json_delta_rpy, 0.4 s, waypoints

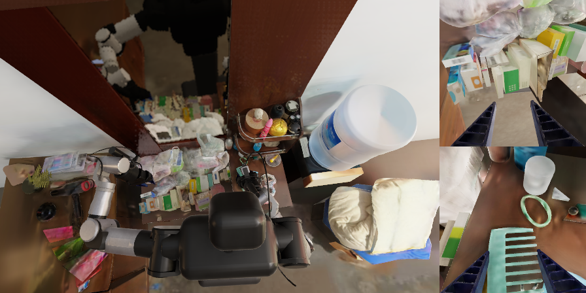R 342 -130 15, 68 20 -71, 30 -95 2, 60. L 274 382 172, -12 -28 -95, 17 -95 26, 46. Camera 73 16 1331, 32 -1 -95, -6 -100 -1

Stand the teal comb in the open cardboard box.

{"right": {"position": {"x": -3.2, "y": 6.6, "z": 52.8}, "rotation": {"roll": 0.2, "pitch": -0.5, "yaw": 0.1}, "grip": 0.39}, "left": {"position": {"x": 0.1, "y": 0.1, "z": 0.0}, "grip": 0.43}}
